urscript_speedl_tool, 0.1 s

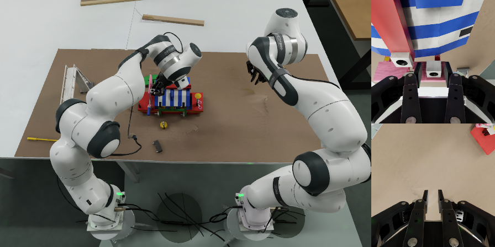R 331 806 639, 0 100 0, -70 0 71, 20. L -144 928 666, -57 82 1, -2 0 -100, 38. Camera 1126, 2 89 46, 100 -2 0

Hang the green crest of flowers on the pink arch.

speedl(in_tool([0.000, 0.000, 0.000, 0.00, 0.00, 0.00]), a=5) # right
rq_move(198) # right
speedl(in_tool([-0.006, -0.015, -0.088, 0.00, 0.00, 0.00]), a=5) # left
rq_move(145) # left
